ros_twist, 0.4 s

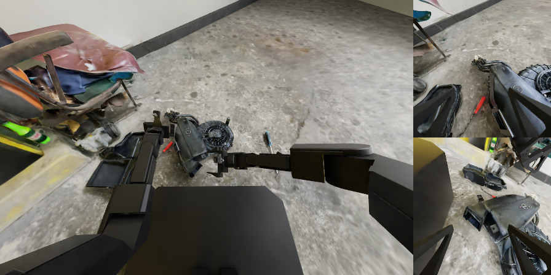R 423 9 213, 13 88 -47, 97 -2 24, 99. L 614 262 278, 85 6 -53, -1 -99 -13, 99. Base. Camera 218 25 824, 50 0 -87, -1 -100 0

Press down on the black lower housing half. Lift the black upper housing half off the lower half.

right_twist: {linear: {x: -0.010, y: 0.011, z: -0.022}, angular: {x: 0.00, y: 0.02, z: 0.00}}
right_gripper: {position: 0.099}
left_twist: {linear: {x: 0.000, y: -0.001, z: -0.017}, angular: {x: 0.00, y: 0.01, z: 0.00}}
left_gripper: {position: 0.099}
cmd_vel: {linear: {x: 0.000, y: 0.000}, angular: {z: 0.000}}
